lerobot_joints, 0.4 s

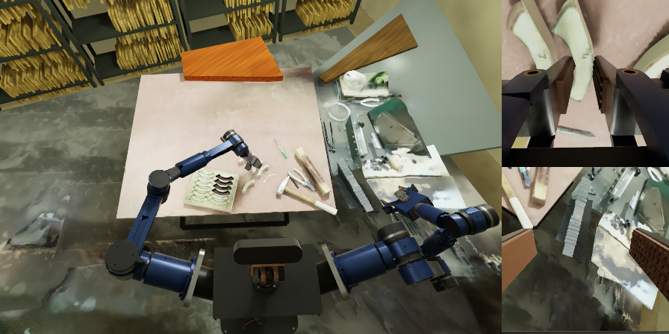R joints 89 -64 -147 89 140 -21, 244 -505 348, 59 -1 -81, 49 -80 36, 74. L joints 3 90 -39 87 -54 -16, 560 -7 36, 27 -21 -94, 62 78 0, 17. Camera -123 43 1332, 46 -1 -89, -4 -100 0
{"right_j1.pos": 88.7, "right_j2.pos": -64.3, "right_j3.pos": -147.2, "right_j4.pos": 88.6, "right_j5.pos": 139.9, "right_j6.pos": -21.0, "right_grip.pos": 99, "left_j1.pos": 2.7, "left_j2.pos": 89.9, "left_j3.pos": -38.6, "left_j4.pos": 86.6, "left_j5.pos": -54.5, "left_j6.pos": -15.5, "left_grip.pos": 23}

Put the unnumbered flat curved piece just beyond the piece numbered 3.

{"right_j1.pos": 88.7, "right_j2.pos": -64.3, "right_j3.pos": -147.2, "right_j4.pos": 88.6, "right_j5.pos": 139.9, "right_j6.pos": -21.0, "right_grip.pos": 99, "left_j1.pos": 3.3, "left_j2.pos": 90.7, "left_j3.pos": -38.0, "left_j4.pos": 87.0, "left_j5.pos": -54.0, "left_j6.pos": -15.5, "left_grip.pos": 38}
